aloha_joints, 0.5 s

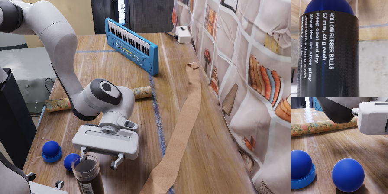R joints -22 27 -14 -135 70 105 -118, 411 -367 86, 31 84 -45, 94 -35 0, 76. L joints -19 74 -28 -60 -73 118 -5, 563 -338 116, -29 -95 -8, 96 -29 0, 78. Camera 664 -760 707, 6 76 -64, 100 -8 0
[-0.327, 1.290, -0.484, -1.042, -1.272, 2.060, -0.093, 0.99, -0.381, 0.475, -0.249, -2.352, 1.226, 1.835, -2.056, 0.98]

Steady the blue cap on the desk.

[-0.250, 1.180, -0.480, -1.197, -1.262, 2.026, -0.073, 1.00, -0.381, 0.475, -0.249, -2.352, 1.226, 1.835, -2.056, 1.00]
